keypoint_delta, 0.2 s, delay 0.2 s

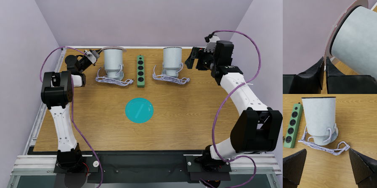R 270 631 587, -27 46 85, 96 23 18, 82. L -227 696 728, 69 -17 71, 64 60 -48, 4. Camera 854, 1 85 53, 100 -1 0

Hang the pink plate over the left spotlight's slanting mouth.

R500500500496499499504501501 L498503500497496502503501497
